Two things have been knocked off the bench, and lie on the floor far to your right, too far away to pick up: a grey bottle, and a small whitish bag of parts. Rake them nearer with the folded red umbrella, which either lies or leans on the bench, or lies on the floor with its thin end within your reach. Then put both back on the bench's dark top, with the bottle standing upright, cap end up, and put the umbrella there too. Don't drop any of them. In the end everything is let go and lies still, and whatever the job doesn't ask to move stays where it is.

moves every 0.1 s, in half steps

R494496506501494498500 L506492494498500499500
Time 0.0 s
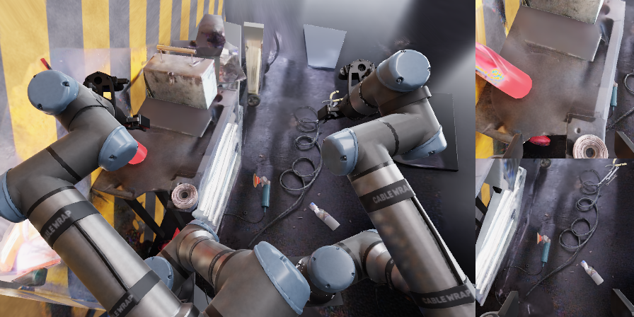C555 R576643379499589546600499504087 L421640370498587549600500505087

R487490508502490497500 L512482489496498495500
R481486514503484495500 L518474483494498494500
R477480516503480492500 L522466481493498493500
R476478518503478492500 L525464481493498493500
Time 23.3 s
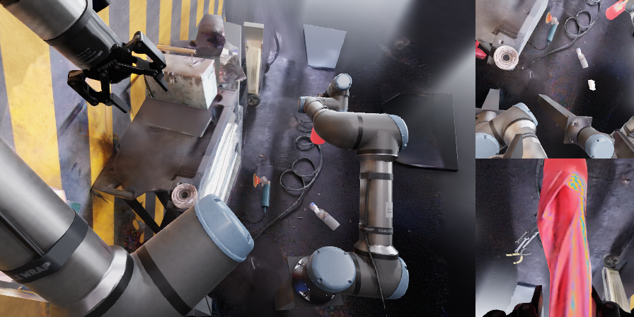C555 R625747515512582555401512504045 L459583337532594513591466524087

R685624457511526498490
R773686410515538496490
R720650423512532496490
R665614437509524497490
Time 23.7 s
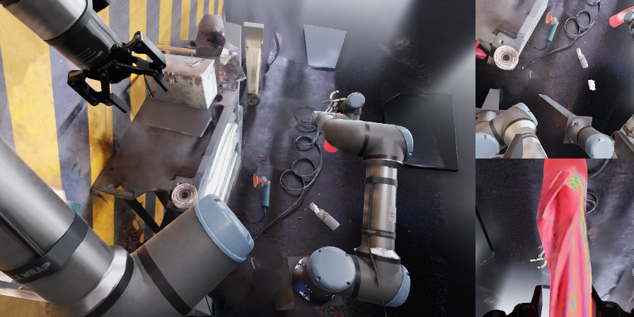C555 R654766507521579557403513518045 L459583337532594513591466524087

R719656391512532493490
R669622413509526494490
R742678346513538492490
R692642371511530495490
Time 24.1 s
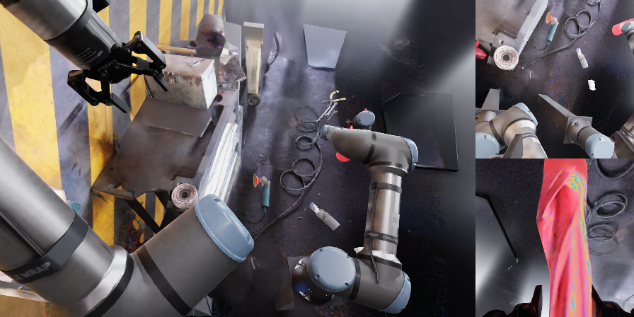C555 R674780498529576558405515528045 L459583337532594513591466524087

R642608398508524496490
R681644344512532493490
R638612376509524494490
R692662298513536492490
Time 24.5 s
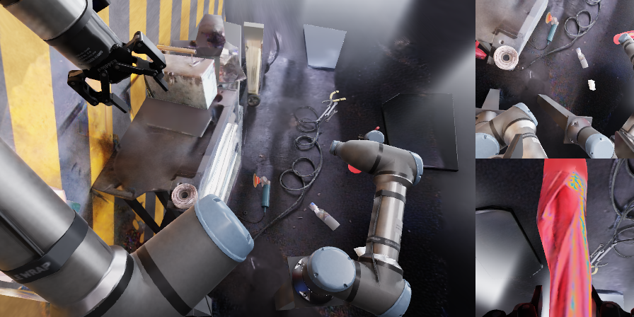C555 R697798480539573556410516542045 L459583337532594513591466524087

R650630336509528494490
R678664268513538492490
R635626316509530494490
R650654256513536492490
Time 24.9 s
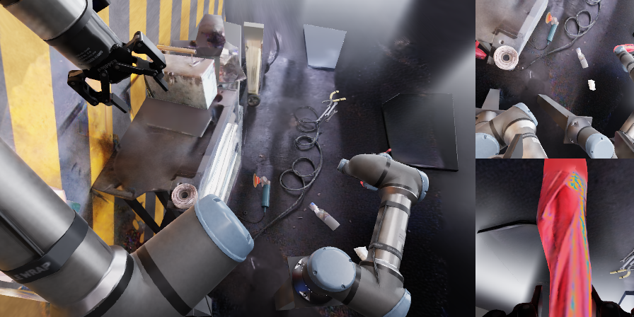C555 R717815456549569553417516554045 L459583337532594513591466524087

R610618309510528492490
R617640256511534491490
R584606309507526493490
R586626262508532491490
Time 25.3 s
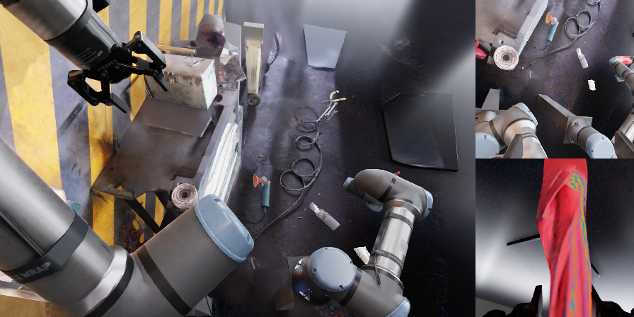C555 R731831430557565549426516565045 L459583337532594513591466524087

R561594315507526493490
R561610274508530491490
R551618246509534489490
R537594292508526491490
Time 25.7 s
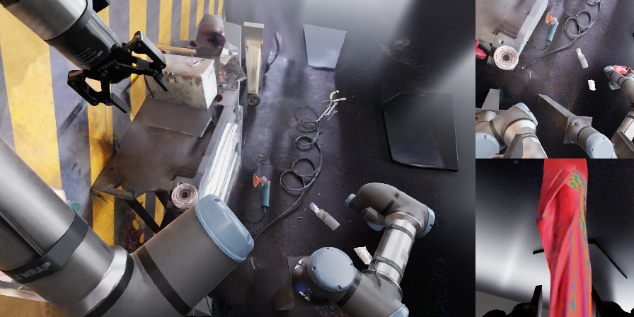C555 R739843404565562544435517574045 L459583337532594513591466524087

R530596278508528491490
R518590286508526491490
R509584292507526493490
R502572316506524492490
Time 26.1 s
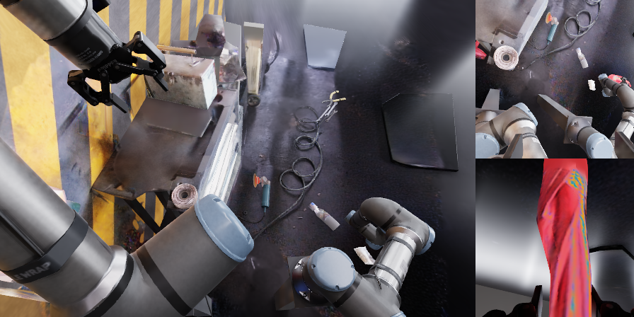C555 R742854379572558538444516581045 L459583337532594513591466524087

R498554359503518495490
R497536407502512497490
R496520445501508498490
R497512472
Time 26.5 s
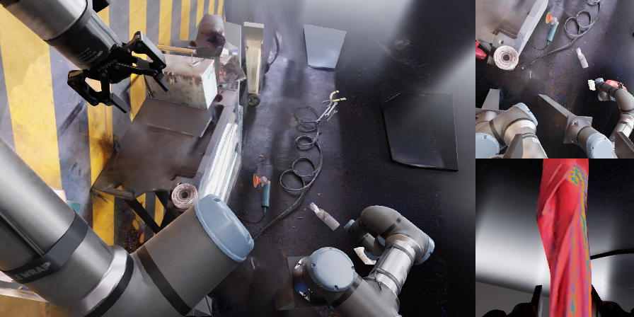C555 R742859366575556534449516584045 L459583337532594513591466524087

R497506486
R498504492
R499504494
R498502496
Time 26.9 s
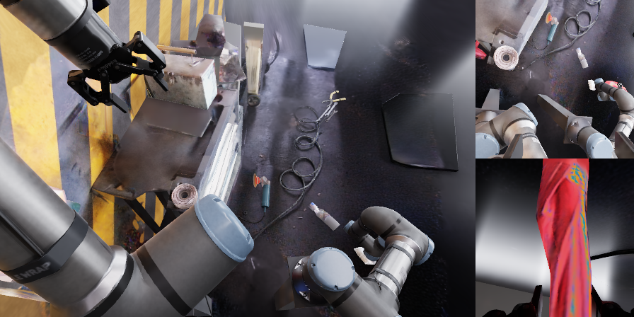C555 R741860365576556534450516585045 L459583337532594513591466524087

hold
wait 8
R503506502497496501490
R506522506492484504490
R509544508482470509490
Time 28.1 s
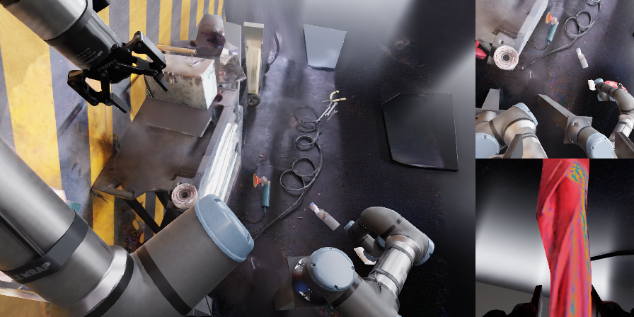C555 R741861365574557535448517584045 L459583337532594513591466524087

R511566509474454514490
R509582508469440518490
R505588503468428519490
R500584500472424520490
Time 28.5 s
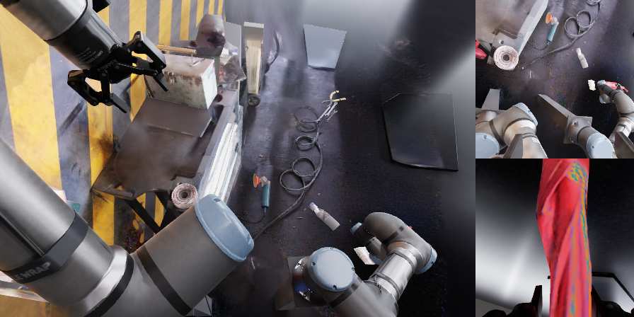C555 R742868366564565541432522570045 L459583337532594513591466524087

R494572494478424519490
R493556493486432514490
R491538492492448512490
R493522493496466507490
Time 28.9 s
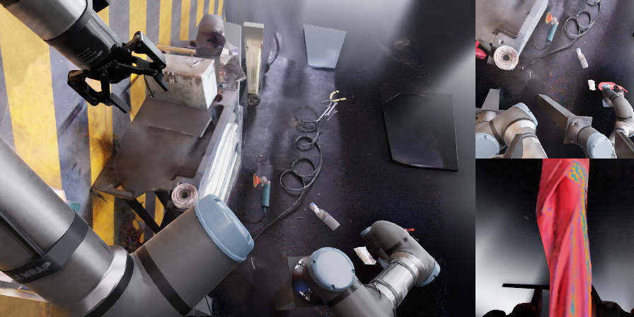C555 R742877365543574552412521543045 L459583337532594513591466524087

R496512495499480504490
R498506496499490502490
R499504497
hold
